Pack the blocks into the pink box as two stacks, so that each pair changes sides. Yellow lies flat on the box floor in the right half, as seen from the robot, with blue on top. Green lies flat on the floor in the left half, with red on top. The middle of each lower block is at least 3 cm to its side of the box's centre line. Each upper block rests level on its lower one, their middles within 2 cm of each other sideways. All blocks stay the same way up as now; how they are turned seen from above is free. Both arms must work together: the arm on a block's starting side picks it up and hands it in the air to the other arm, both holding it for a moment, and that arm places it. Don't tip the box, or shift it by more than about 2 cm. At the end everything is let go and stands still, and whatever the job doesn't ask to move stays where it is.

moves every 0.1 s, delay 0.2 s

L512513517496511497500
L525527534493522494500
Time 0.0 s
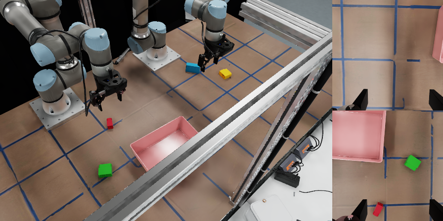C550 R445705427502599489425494435088 L555712499502600495426498433088

L539542554488534492500
L549552568484543491500
L555560578481549491500
L558563583479552492500
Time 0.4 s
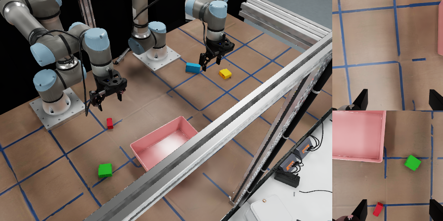C550 R445705427502599489425494435088 L561720507504599488414497449088

L558564584478553493500
L557564584477553495500
L558564584476553498500
L558564586476553500500
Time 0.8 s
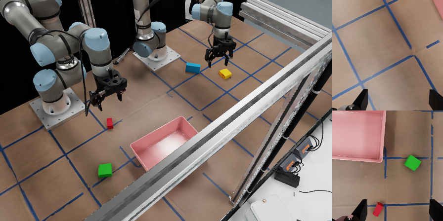C550 R445705427502599489425494435088 L575734526500596471401497488088

L559566588475554503500
L560567590475555506500
L561568592475556508500
L562569594475557511500
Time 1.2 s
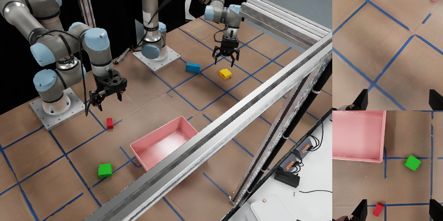C550 R445705427502599489425494435088 L586748543485590459404497528088

L561568593477556513500
L559567591478554515500
L551559580482547514500
L541549567486539513500
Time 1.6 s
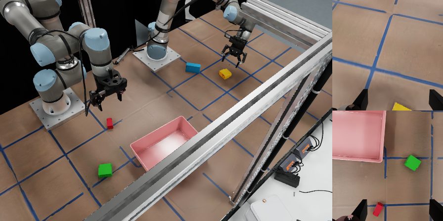C550 R445705427502599489425494435088 L601763564459580457425497566088

L525531542491524508500
L512515521495512504500
L504506508498505502500
L501501502
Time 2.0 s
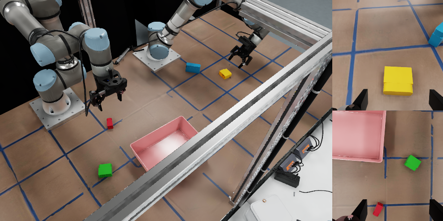C550 R445705427502599489425494435088 L609774578440571464448499585088

hold
hold
hold
L487518493
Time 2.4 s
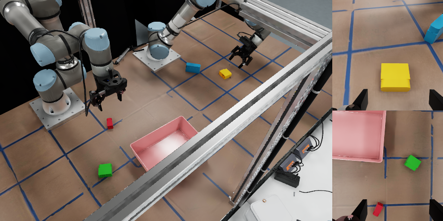C550 R445705427502599489425494435088 L610774579439570464449500586088

L474536485
L470544483
L471546483
L479535488
L487524492
L493514496
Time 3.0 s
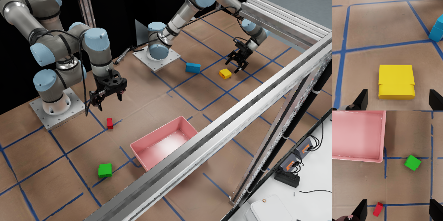C550 R445705427502599489425494435088 L603784575439571464449499586088

L497507498
L498503499500500500460
L499501499500500500460
L499500499500500500460
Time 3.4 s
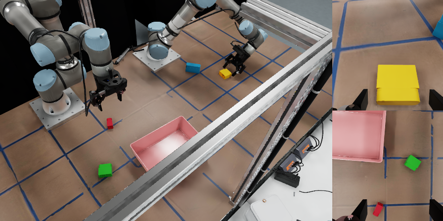C550 R445705427502599489425494435088 L601787574439571464449499586088

hold
L500500500500500500467
L500499500500500500480
L500499500500500500481
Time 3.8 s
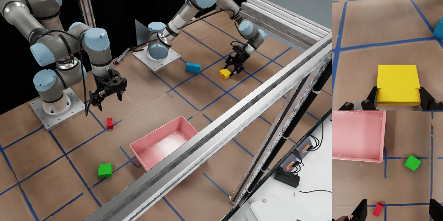C550 R445705427502599489425494435088 L601788574439570464449499586061

R516512510501512500500 L497479497500500500481
R532524521502524500500 L494458493500499500490
R552538533503539500500 L479444478500497499490
R566548542504550500500 L466436463500495499490
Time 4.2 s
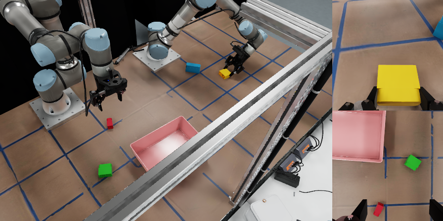C550 R447706428501599490421494438088 L601786573439570464449499586061

R576555549504557499500 L445451442500493499490
R582560553505562498500 L428468425500491500490
R583561554505563498500 L421479418500490500490
R583561554504563497500 L419485416500490500490
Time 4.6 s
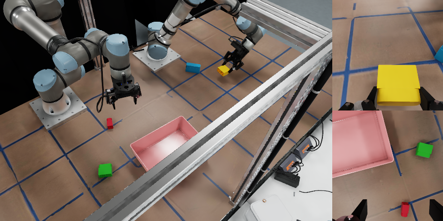C550 R462718438498600493403496476088 L591772563441571461445499584061

R579558552504560497500 L420485418500490500490
R576556550503557497500 L422485419500491500490
R565547543503548497500 L423484420500491499490
R555540536502541497500 L424483421499491499490
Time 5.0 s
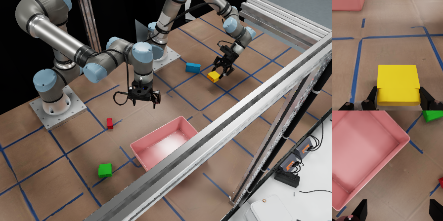C550 R482732451498600498404499527088 L572769543444571457438499579061

R534525522501525498500 L424483422499491499490
R517512511500512499500 L424482422499491500490
R506504504500504500500 L424482422500491500490
L424482422500491500490
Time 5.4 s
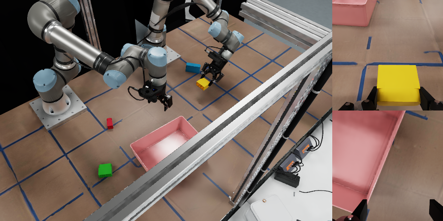C550 R494741458500600500416500555088 L554765523448571452432500574061

L423482422500491500490
L423482421499491500490
L423482421499491500490
L423482421499490500490
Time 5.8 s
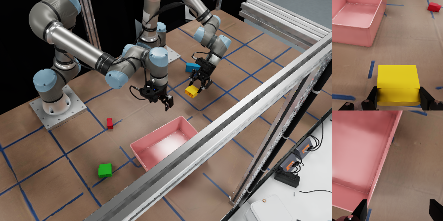C550 R494741459500600500417500555088 L536762504452571449427499568061

L423481422499490500490
L423482422499490500490
L425483424500491501490
L427484426500491501490
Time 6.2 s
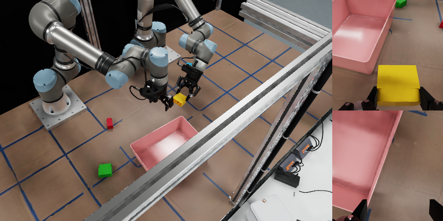C550 R494741459500600500416500555088 L518757485456571445422500562061

L439485436500493500490
L448487446499494500490
L468492466499496500490
L484496483
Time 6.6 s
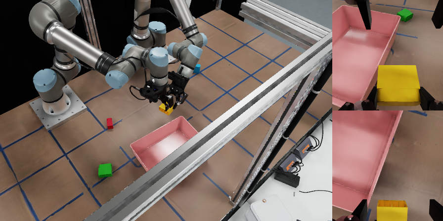C550 R494741459500600500416500555088 L501754468460571442418499557061

L495498494
hold
hold
hold
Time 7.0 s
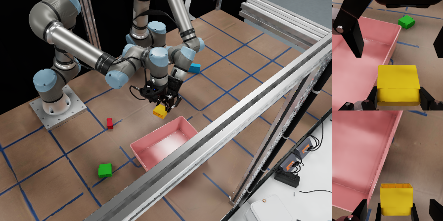C550 R494741459500600500416500555088 L497753464461571441416500555061

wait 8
R501521503
R501542505
R501549505
R501550504
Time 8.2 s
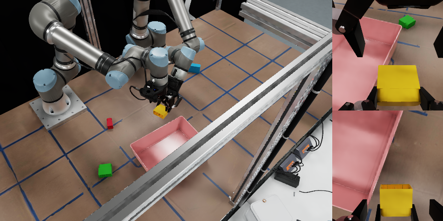C550 R494743459500600500416500555088 L498753464461571441416500555061

R500537502
R500525501
R500514500
R500507500
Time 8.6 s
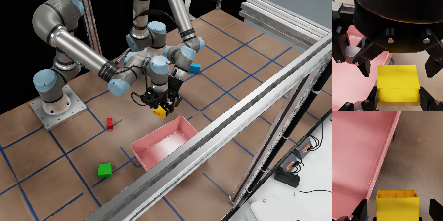C550 R494754460500600500416500555088 L498753464461571441416500555061

R500503500500500500460
R500501500500500500460
R500501500500500500460
hold
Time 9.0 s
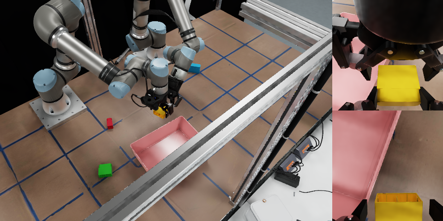C550 R494755460500600500416500555088 L498753464461571441416500555061

R500500500500500500468
R499499500500500500480
R499499500500500500480
R499499500500500500480
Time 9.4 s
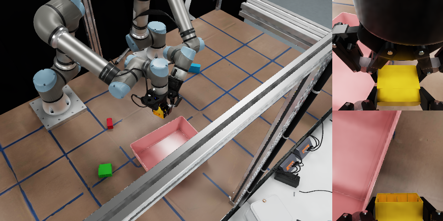C550 R494756460500600500416500555063 L498753464461571441416500555061

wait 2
L500500500500501500521
L500500500500501500521
L500499500500501500521
L500499499500500500521
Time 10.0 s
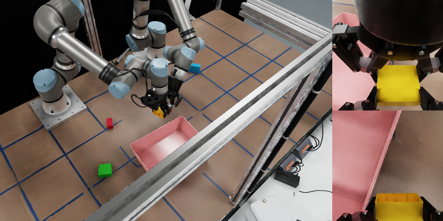C550 R494756460500600500416500555063 L498753464461571441416500555061

L514500521500500500516
L528501542
R499500475500505500490 L543503568500504500500
R497501451500510500490 L554505587500508500500
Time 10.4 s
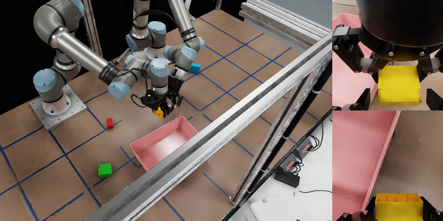C550 R494756460500600500416500555063 L499753466461571441417500555082

R496502422499515500490 L559509600500517500488
R494504401499519500490 L560513607500524500488
R493507387499522501490 L557516608500531501488
R492508379499523501490 L554517608500536501490
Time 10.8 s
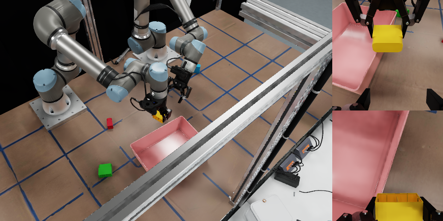C550 R493756447500600500421500562063 L513754487456571445422500563082

R492517384499523501490 L554517607499538501500
R492524390499521501490 L553516607499539501500
R493541413500517501490 L553516607499538502500
R495556434500513501490 L553516607499538502500
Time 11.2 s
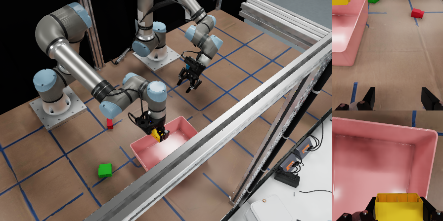C550 R492758419499600499434500575063 L527759512443572461444500583070

R497570462500507500490 L554517606500537502500
R499580484500503500490 L555517606500537501500
R500577497 L555518606500537501500
R500571505 L556518606500537501500
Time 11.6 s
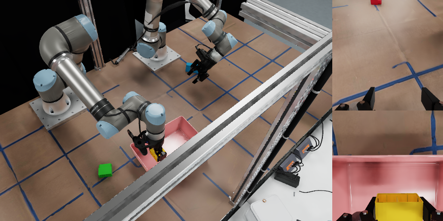C550 R491771405498600499442500581063 L540763538433571480472500596070

R500552505 L555517603500536501500
R500536504 L554517600500534501500
R500520503 L547515587500530501500
R500510502 L541513575500526501500
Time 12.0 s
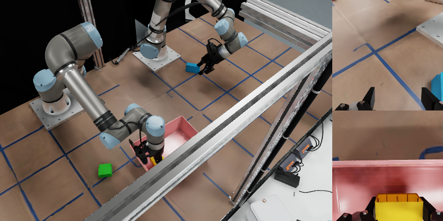C550 R491787405498600499442500581063 L553767562430571501502500600070

R500505501 L525508548500516501500
R500503501 L512504524500508500500
R500502501 L505502510
R500502501 L501501502
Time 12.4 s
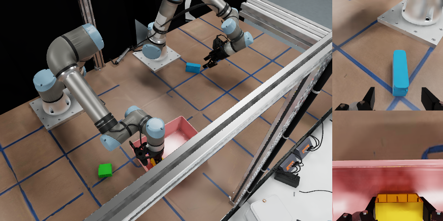C550 R491789406498600499442500581063 L562770578431571515521500598070

R500502501
hold
hold
hold
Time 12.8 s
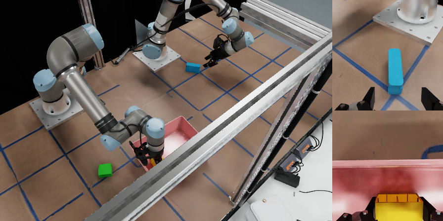C550 R491789406498600499442500581063 L562770579431571515522501598070

hold
R500500500500499500520 L484519504501500500488
R500500500500499500520 L469537507501500500488
R500500500500499500520 L466544508501500500488
R500500500500500500520 L467546508
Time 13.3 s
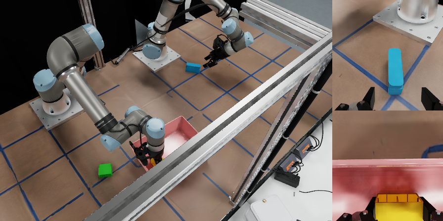C550 R491789406498600499442500581063 L561773579431571515521500598070

R500473500500500500515 L477535506
R500447500 L486524504
R501418499 L493514502
R501397499 L497507501
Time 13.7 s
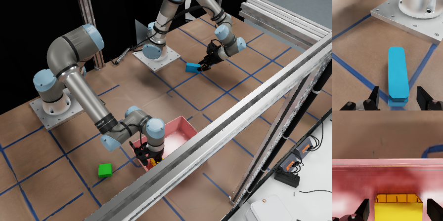C550 R490787406498600500441499581083 L553782581431571515521500598058

R501398499 L498503501500500501460
R500404500 L499501501500500501460
R500435500 L500500501500500501460
R500464500 L500500500
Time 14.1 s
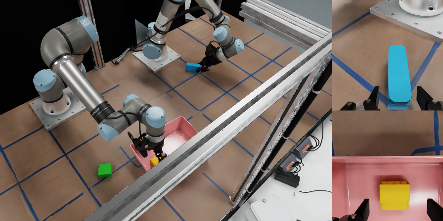C550 R491765406498600499441499581083 L553784581431571515521500598058

R500483500 L500500500500500500464
R500494499 L501499500500500500478
R500496499 L501499500500500500479
R500497499 L501499500500500500479
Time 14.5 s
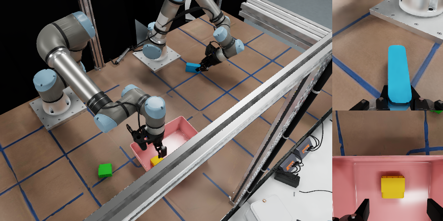C550 R491757406498600499441499581083 L552784581431570515521500598031

R500497499
R500497499
R500497499
R500497499
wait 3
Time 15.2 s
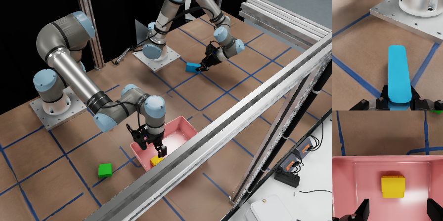C550 R491756406498600499441500581083 L553784581431570515521500598031

hold
hold
R501493524500496500475 L498480496500499500490
R501485549500491500475 L496459492500498500490
R502476578500486500475 L486445473500492499490
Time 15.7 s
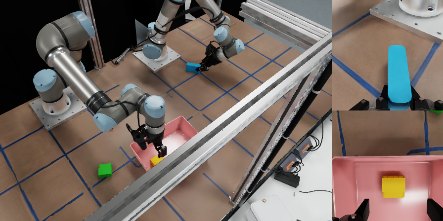C550 R491755406499600499441500581083 L552784581430570515521500598031

R501469599501482500490 L477437455499486499490
R501464612501480499489 L463450428500478499490
R501462619501479499500 L452465407500471500490
R500463617501479499500 L447475398500468500490
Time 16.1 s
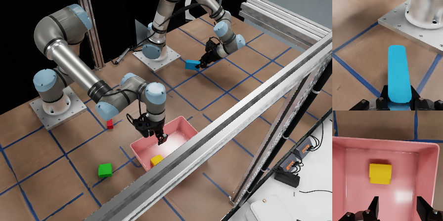C550 R491749425499600499432500574058 L549771574430571510514500599031

R500465613501480500500 L445481396500467500490
R500470597501483500500 L446482398500468500490
R499475583501485500500 L447481400499469500490
R499485553501491500500 L448480402499470500490
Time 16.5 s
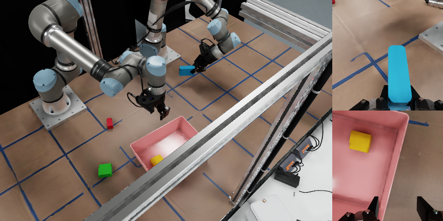C550 R492740452500600499421500561058 L537766550430571491487499599031

R499493527500495500500 L448480403499470501490
R499498511 L448479403499470501490
R499501503 L448479403499470501490
R499502501 L448479403499470501490
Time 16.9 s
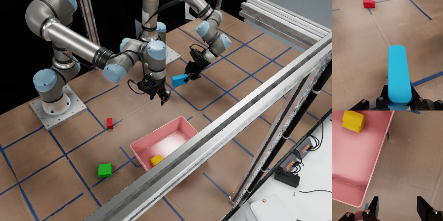C550 R492736464500600500417500555058 L525761526435571474462500593031

R499502501 L448479403499470501490
L447478404499470501490
L447478404499470501490
L448478408499471501490
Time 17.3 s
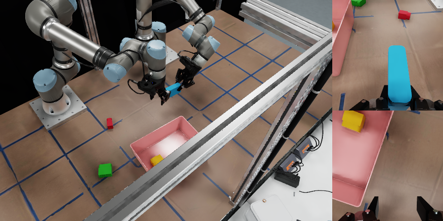C550 R492736464500600500417500555058 L513757502444572458440500580031

L449479411499472501490
L456482424499476501490
L462485436499480501490
L476489460499487501490
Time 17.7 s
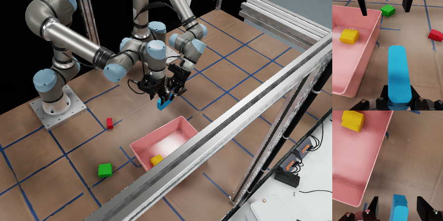C550 R492736464500600500417500555058 L502753480456572446422500563031

L487494480499494501490
L495497492
L498499498
hold
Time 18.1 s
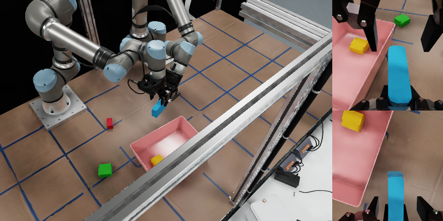C550 R492736464500600500417500555058 L496750471461571441416500555031

hold
R501520501
R501540503
R501548503
R501550503
R500538502
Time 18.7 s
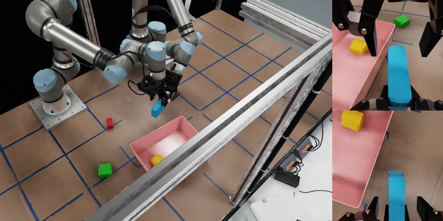C550 R492741464500600500417501555058 L496750471461571441417500555031

R500526501
R500516501
R500509501
R500506501501500500460
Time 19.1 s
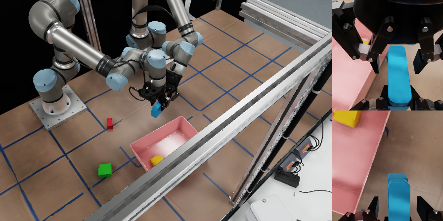C550 R492749465500600500417501555058 L496750471461571441417500555031

R500503500501500500460
R500501500501500500460
hold
R499499499500500500465
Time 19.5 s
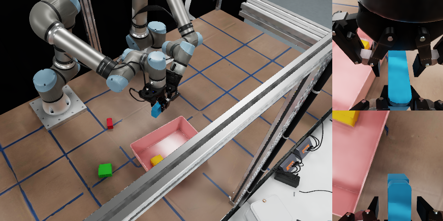C550 R492751465500600500417500555044 L496750471461571441417500555031

R499498499500500500479
R499498499499500500480
R499498499499500500480
hold
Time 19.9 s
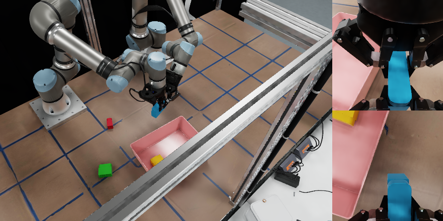C550 R492751465500600501416500555031 L496750471461571441417500555031

hold
L501500500500500500519
L501500501500500500519
L501500501500500500519
L501500501500500500519
L514500520500499500514
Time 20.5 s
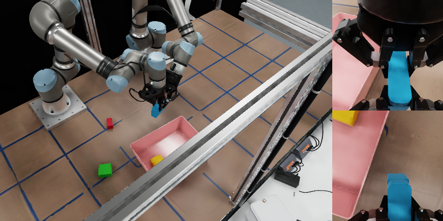C550 R492751465500600500416500555031 L496750471461571441417500555035

L528500540501498499500
R500500478500504500490 L541498555503489498500
R500501455500508500490 L550497563505480497500
R500501427500513501490 L546495546511461496538
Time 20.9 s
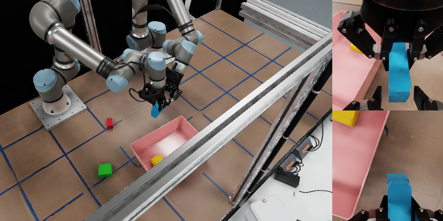C550 R492751464500600500417500555031 L500750476462571441416500554049

R500503407500516501490 L540494526516445495538
R500504392499519501490 L530493506518437496538
R499505384499520501490 L522491491519434497538
R499508384499520501490 L519489486518434499526
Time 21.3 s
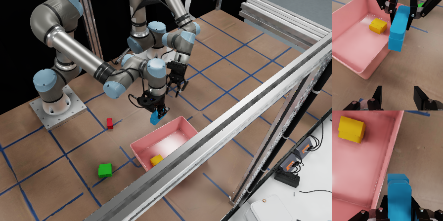C550 R492751447500600500423500564031 L511750487484579441403499525061

R498511387499519501490 L518487485517435501512
R498522400500517501490 L518488487516436504500
R498533412500515501490 L517489489515438506500
R499550439500510501490 L516490490514439508500
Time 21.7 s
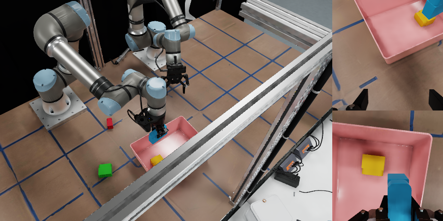C550 R492753419499600499435500576031 L516748484513588454405499470087

R499564462500506500490 L516490490514439509500
R500566484 L516491491513439512500
R500565500500500500490 L515491491511439513500
R499550506 L515491491509439515500
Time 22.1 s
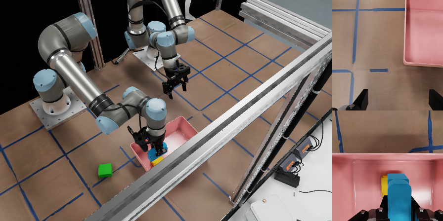C550 R492764405499600499441500581031 L520746481525594476432499427087

R500535506 L515491491507439516500
R500520505 L515491491505440517500
R500510503 L515492490503439518500
R500505502 L514492490501441517500
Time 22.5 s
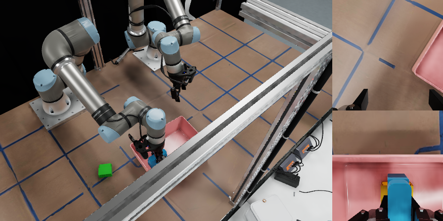C550 R491775406499600499441500581031 L523744479520598494477499403087

R500503502 L514492490499443517500
R500502502 L512493491498450514500
R500502501 L510494492497458512500
R500502501 L507497495498473508500
